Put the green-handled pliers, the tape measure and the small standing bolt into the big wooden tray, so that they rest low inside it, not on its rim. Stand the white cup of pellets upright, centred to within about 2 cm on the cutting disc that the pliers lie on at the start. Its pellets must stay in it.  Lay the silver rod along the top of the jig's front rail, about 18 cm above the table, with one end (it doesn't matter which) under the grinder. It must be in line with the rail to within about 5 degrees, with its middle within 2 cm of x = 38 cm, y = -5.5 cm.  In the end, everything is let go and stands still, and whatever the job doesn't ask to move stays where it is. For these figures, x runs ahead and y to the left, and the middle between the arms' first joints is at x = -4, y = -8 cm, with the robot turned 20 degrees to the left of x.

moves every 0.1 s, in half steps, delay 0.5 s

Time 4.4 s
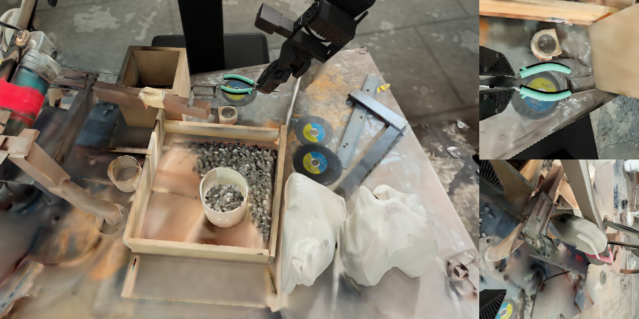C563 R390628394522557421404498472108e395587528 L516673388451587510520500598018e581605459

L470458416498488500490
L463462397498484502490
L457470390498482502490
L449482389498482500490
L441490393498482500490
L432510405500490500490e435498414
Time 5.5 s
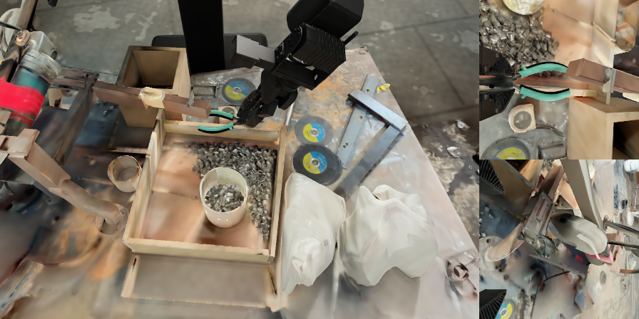C563 R390628394522557421404498472108e395587528 L500664352450587500501500600018e562610433

L482536493
L491526498
L498514498
L498508498
L496504499500500500520
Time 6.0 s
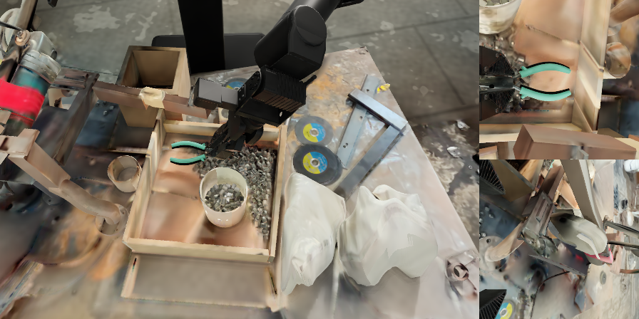C563 R390628394522557421404498472108e395587528 L486676341450587500500500600018e549610421

L496502501500500500520
L498498498498500500517e509494496
L498500500498500500507e509494496
hold
hold
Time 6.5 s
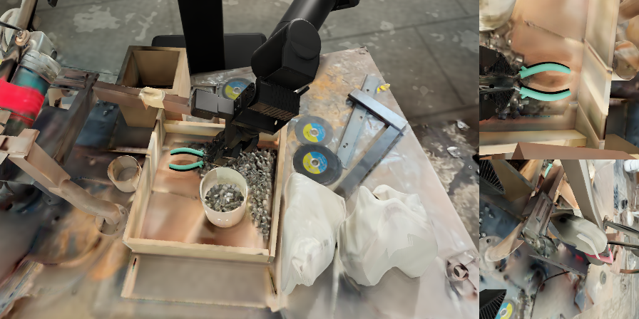C563 R390628394522557421404498472108e395587528 L485680341451587500500500600019e546610420

hold
hold
hold
hold
hold
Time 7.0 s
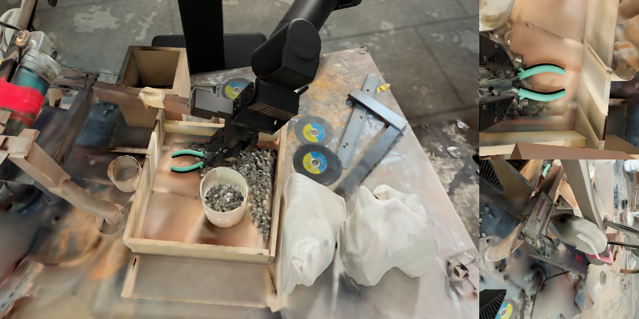C563 R390628394522557421404498472108e395587528 L485680341450587499500501600036e547609420

hold
L508480501
L514462501
L537436515500492500500
L554418529500486500500
L564424551498466500538
L568436571498448500538
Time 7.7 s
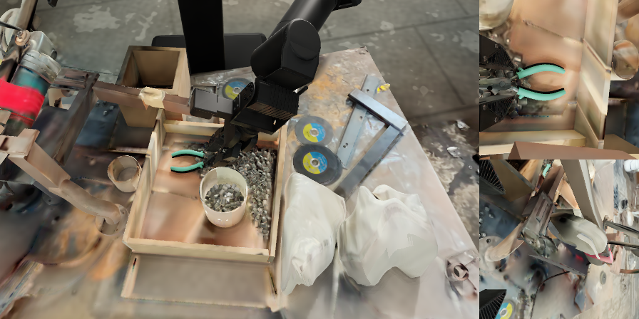C563 R390628394522557421404498472108e395587528 L485679341450587500500500600036e549610422

L552466594500448502529
L537486601500450502512
L512520608502456502500
L493542605500462502500
L474560588503480504500
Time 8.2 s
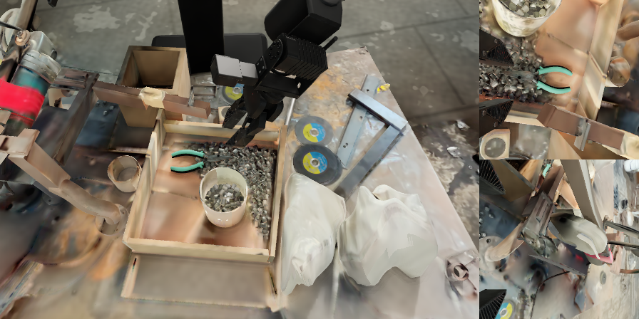C563 R390628394522557421404498472108e395587528 L499661350453587488475500597063e559612434

L466568569503496504500
L476556537
L484544521
L495520505e480508514
L499508504e485506507
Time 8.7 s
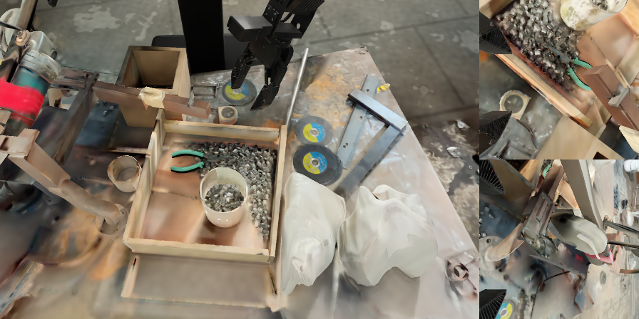C563 R390628394522557421404498472108e395587528 L502666374460587471443501582074e560619458

hold
hold
hold
hold
L493514495
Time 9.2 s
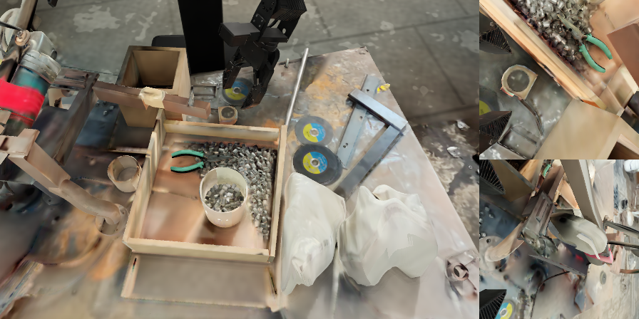C563 R390628394522557421404498472108e395587528 L499674378459587471443501582074e555622468

L486526492
L480540490
L475548488
L480540490
L486526492
L493512495500500500460
L496504499500500500460
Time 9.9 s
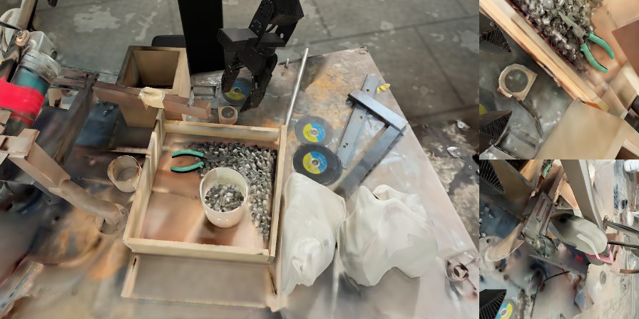C563 R390628394522557421404498472108e395587528 L497679377459587471443501582074e552623468

L498500498500500500467
L498500500500500500483
L498500500500500500483
L498500500500500500483
L498486500
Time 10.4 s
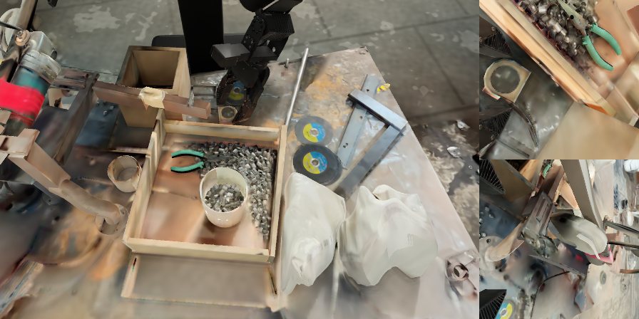C563 R390628394522557421404498472108e395587528 L494685375459587471443500582051e548624468

L498474500
L499454496
L501442496
L501442494
L499450496
L499470496
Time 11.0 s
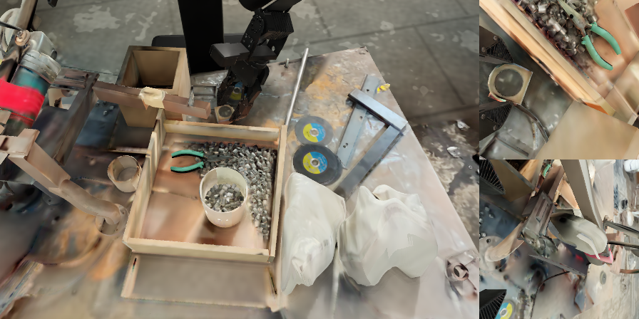C563 R390628394522557421404498472108e395587528 L494684376459587472442500582051e549624467

L499488496
hold
hold
hold
L506484489
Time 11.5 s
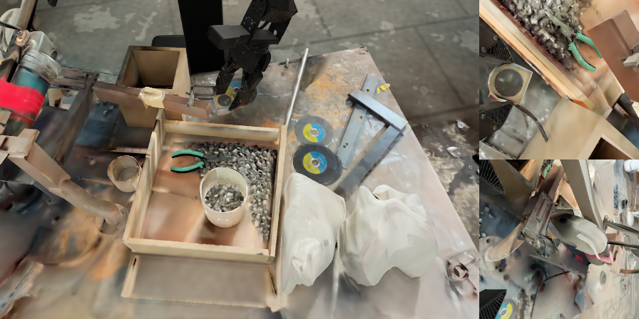C563 R390628394522557421404498472108e395587528 L494672375459587471443500582051e552623462

L508472478
L516456452
L519450439
L529468415498506498490
L531488403498514500490e498486433
L538514395500526498490e500482435
L536534398500536498490
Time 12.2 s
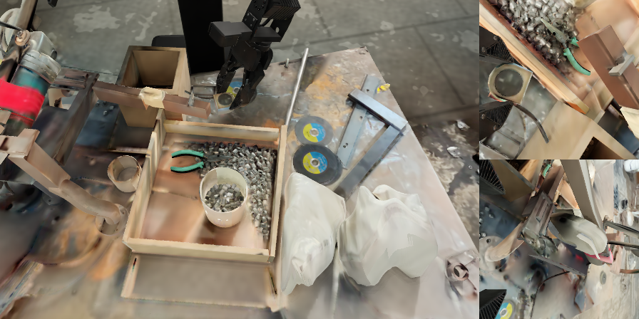C563 R390628394522557421404498472108e395587528 L495667372459587472443499582051e553622456

L535544412500532500490
L533548425500524500490
L521548447500512498490
L511544463
L501532484
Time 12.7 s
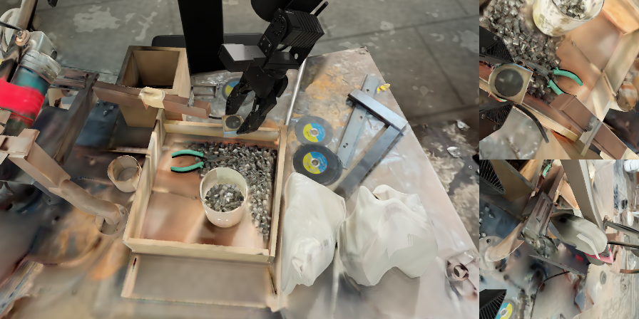C563 R390628394522557421404498472108e395587528 L500667350454587481461500592051e554617440

L501522492
L499514496
L498508500
L498504500500500502516
L498502500500500502516
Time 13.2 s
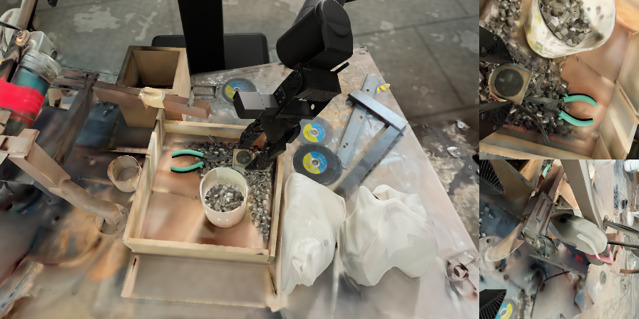C563 R390628394522557421404498472108e395587528 L506678338453587486471500596051e554613429

L498502498500500500513
L498500498500500500506
hold
hold
hold
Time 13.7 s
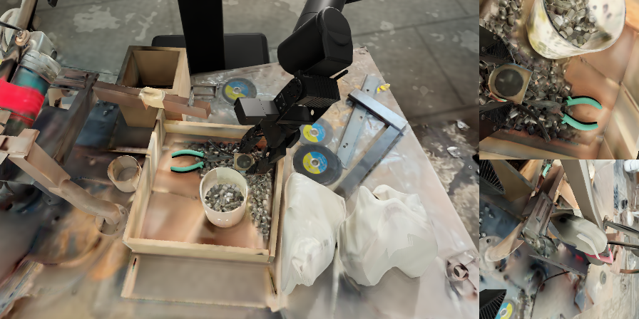C563 R390628394522557421404498472108e395587528 L506680337452587486471500596060e553613429

L502484500
L504466499
L507436495493486505500
L509414492490474512500
L509406494487464519540
L508404490484458523540
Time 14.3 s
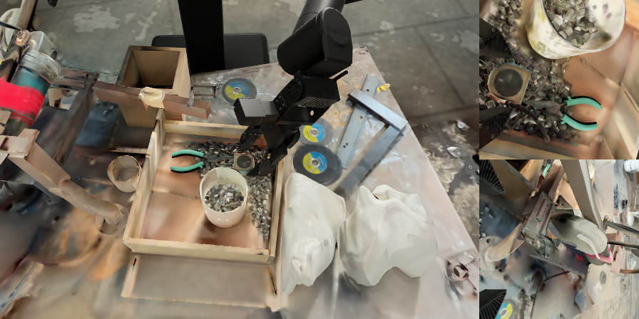C563 R390628394522557421404498472108e395587528 L505680338452587486471499596065e553613430

L502420487486464521534
L499436484489470516517
L495466474492474514506
L490490469492480512500
L483520462492476514500
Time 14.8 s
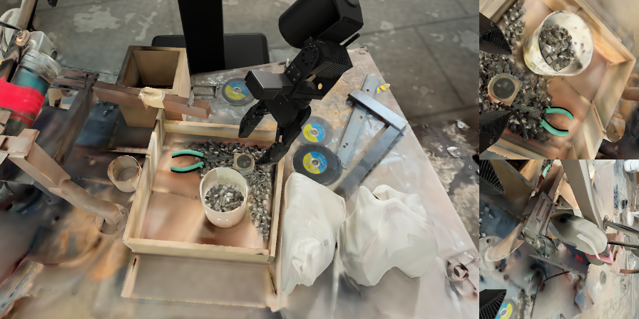C563 R390628394522557421404498472108e395587528 L507659335448579466448503585091e553616435

L478536457493472516500e450516513
L476534472498482513500e476506504
L488522482499494504500
L494508489
L497502496
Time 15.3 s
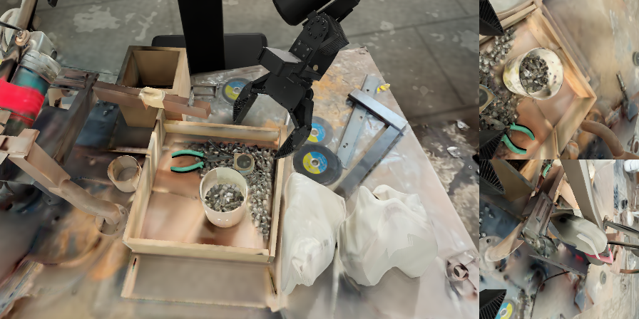C563 R390628394522557421404498472108e395587528 L506651326450568446429503570109e545621440

hold
hold
hold
hold
L490512488
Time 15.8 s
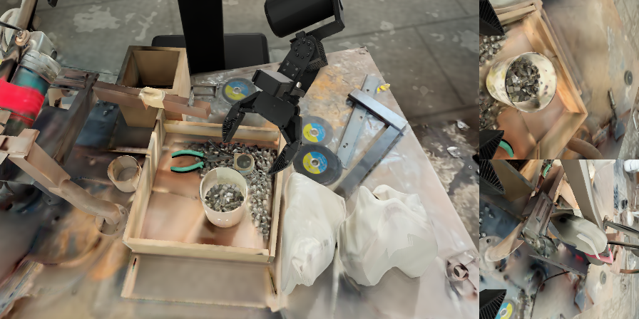C563 R390628394522557421404498472108e395587528 L502656322451564441423500564109e539622440

L481526477
L469538467
L464544460e499484462
L473530475e515486471
L481530475
L473540462
L475528476
L483518487e512486477
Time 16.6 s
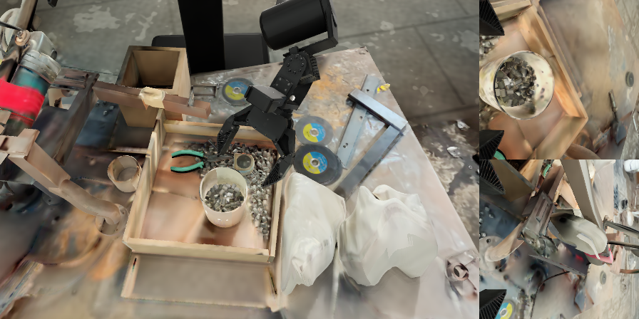C563 R390628394522557421404498472108e395587528 L496663315450564441423499564109e536621436

L487516482e518484474
L494516491501500496470
L497506496500500498470
L500500500500500500474
L500500500500500500485
